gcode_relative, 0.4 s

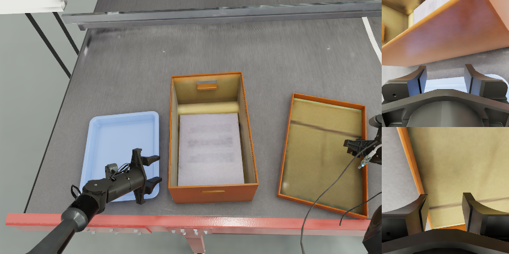R 374 -482 71, 42 1 -91, 30 94 15, 46. L 314 154 98, 58 -51 -64, -74 1 -67, 60. Camera 0 -16 867, 51 7 -85, 2 -100 -7

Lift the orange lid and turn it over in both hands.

T1 G91 G1 X-2.1 Y-13.1 Z-9.8 A-1.8 B1.6 C1.0 S45.2
T2 G91 G1 X0.3 Y0.0 Z0.3 A0.0 B0.0 C0.0 S60.5
